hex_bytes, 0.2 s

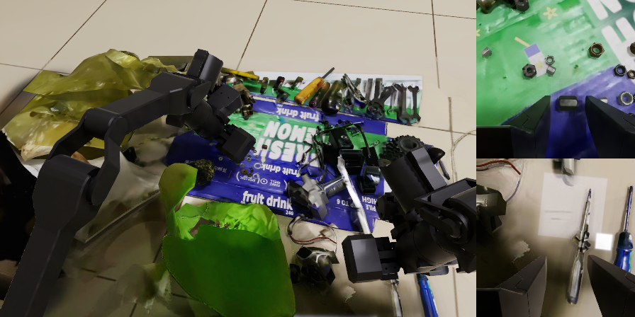R 226 609 339, -6 95 31, 99 3 10, 30. L -35 677 680, 38 85 36, 69 -1 -72, 25. Camera 699, -1 73 68, 100 2 0

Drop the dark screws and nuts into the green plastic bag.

99976184C8ED92D5C9B5B7F680482E8117F77E5FFF
